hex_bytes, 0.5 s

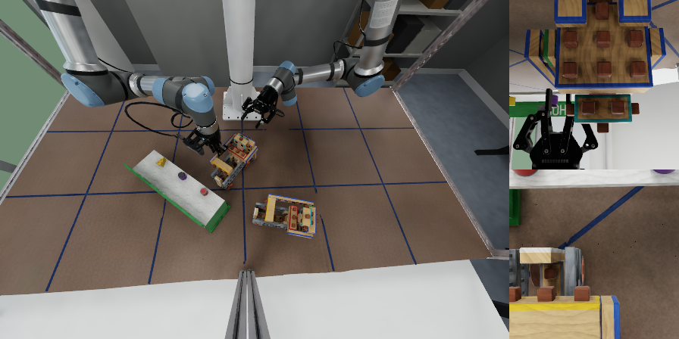R -146 626 373, 1 100 0, -83 0 56, 31. L 1 524 462, -55 26 -80, 82 0 -57, 72. Camera 809, 4 91 42, 100 -5 0

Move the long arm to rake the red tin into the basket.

800802843800800800A4A8047FD8018008008002B6
